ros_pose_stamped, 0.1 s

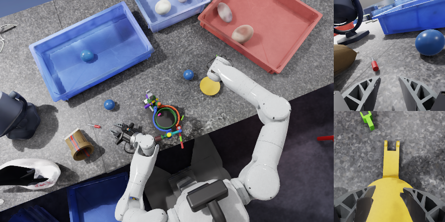R 530 -386 80, 17 -26 -95, -85 -52 -1, 42. L 506 266 40, 74 57 -35, 50 -82 -28, 27. Camera 191 77 1257, 22 -10 -97, -41 -91 0
right_pose: {position: {x: 0.5295, y: -0.3858, z: 0.0795}, orientation: {x: 0.861, y: -0.484, z: 0.137, w: 0.072}}
right_gripper: {position: 0.0421}
left_pose: {position: {x: 0.5061, y: 0.2662, z: 0.0400}, orientation: {x: -0.809, y: -0.143, z: -0.506, w: 0.264}}
left_gripper: {position: 0.0266}

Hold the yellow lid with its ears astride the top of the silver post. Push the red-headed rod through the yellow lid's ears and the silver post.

right_pose: {position: {x: 0.5285, y: -0.3880, z: 0.0790}, orientation: {x: 0.860, y: -0.485, z: 0.138, w: 0.074}}
right_gripper: {position: 0.0418}
left_pose: {position: {x: 0.5050, y: 0.2751, z: 0.0347}, orientation: {x: -0.799, y: -0.198, z: -0.502, w: 0.264}}
left_gripper: {position: 0.0260}
